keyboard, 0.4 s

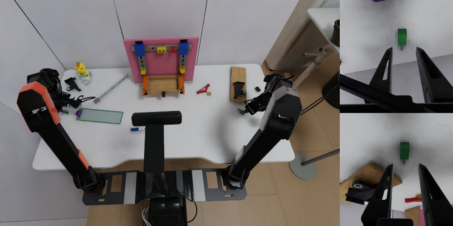R 373 753 441, -15 97 21, -80 0 -60, 31. L -543 754 455, -25 97 6, -28 -1 -96, 30. Camera 806, -1 87 49, 100 1 0

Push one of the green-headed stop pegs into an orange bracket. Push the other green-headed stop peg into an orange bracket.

R> a4 f20 w6 L> a3 f12 w3 i1
